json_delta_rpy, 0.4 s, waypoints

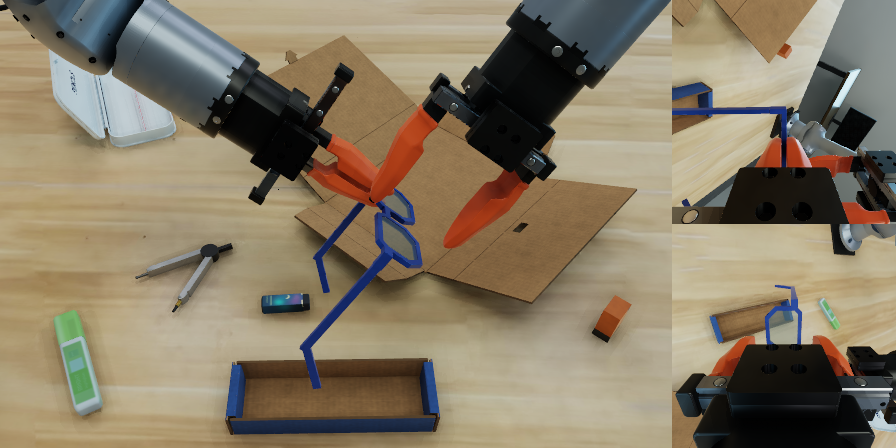R 231 -24 229, -28 55 -78, 19 83 52, 55. L 284 4 198, -18 -83 -52, 28 -55 79, 4. Camera -62 19 521, 69 4 -72, 4 -100 -1

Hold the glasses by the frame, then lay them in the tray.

{"right": {"position": {"x": -6.6, "y": 9.0, "z": -12.4}, "rotation": {"roll": -0.1, "pitch": -0.1, "yaw": 0.1}, "grip": 0.61}, "left": {"position": {"x": 0.0, "y": 0.0, "z": -0.1}, "rotation": {"roll": 0.0, "pitch": 0.1, "yaw": 0.0}, "grip": 0.00}}
